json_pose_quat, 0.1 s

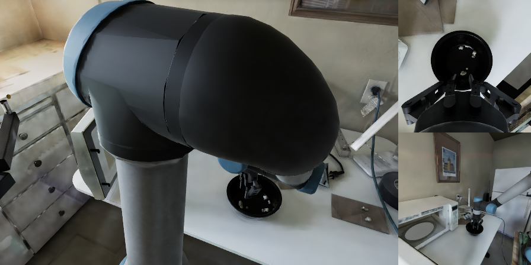R 437 43 89, 1 -1 -100, -82 -57 0, 33. Camera -129 -6 728, 75 28 -60, 35 -94 1
{"arm": {"position": [0.437, 0.043, 0.089], "rotation": [0.002, 0.886, -0.463, 0.005], "gripper": 0.033}}

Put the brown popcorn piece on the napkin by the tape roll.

{"arm": {"position": [0.433, 0.048, 0.084], "rotation": [0.003, 0.886, -0.463, 0.000]}}
